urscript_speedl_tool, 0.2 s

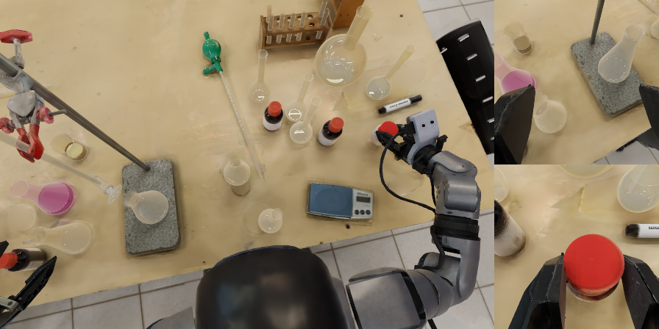R 325 615 256, -33 58 74, 92 4 38, 38. L -340 461 -14, 22 60 77, 97 -2 -26, 80. Camera 691, 0 96 27, 100 0 0

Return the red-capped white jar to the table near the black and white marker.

speedl(in_tool([-0.034, 0.027, 0.042, -0.13, 0.02, 0.09]), a=5) # right
rq_move(255) # right
speedl(in_tool([0.000, 0.000, 0.000, 0.00, 0.00, 0.00]), a=5) # left
rq_move(0) # left
